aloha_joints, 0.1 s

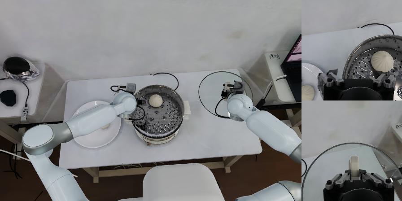R joints 42 19 -82 104 125 -19 50, 607 -405 309, 69 -18 -71, -25 -97 0, 20. L joints -32 -56 76 -92 -136 27 -52, 620 75 239, 49 -11 -87, -21 -98 0, 90. Camera 0 18 1390, 47 -2 -88, -8 -100 -2
[-0.551, -0.972, 1.320, -1.610, -2.380, 0.473, -0.900, 1.00, 0.727, 0.336, -1.438, 1.818, 2.187, -0.338, 0.875, 0.23]

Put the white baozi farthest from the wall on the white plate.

[-0.559, -1.052, 1.329, -1.563, -2.405, 0.462, -0.904, 1.00, 0.727, 0.336, -1.438, 1.818, 2.187, -0.338, 0.875, 0.00]
